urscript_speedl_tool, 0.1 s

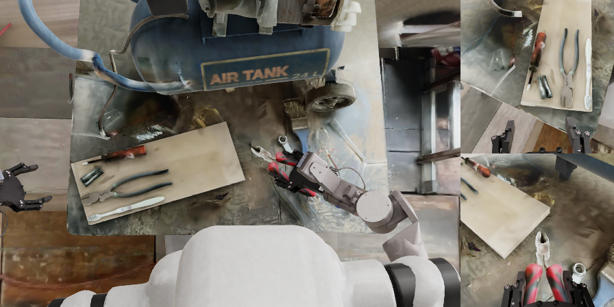R 121 1046 161, -69 57 45, 55 0 84, 53. L -421 977 109, 63 71 33, 47 -1 -88, 70. Camera 1100, 0 98 18, 100 0 0

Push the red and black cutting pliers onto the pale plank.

speedl(in_tool([0.012, -0.006, 0.006, 0.05, 0.02, -0.08]), a=5) # right
rq_move(211) # right
speedl(in_tool([0.000, 0.000, 0.000, 0.00, 0.00, 0.00]), a=5) # left
rq_move(0) # left
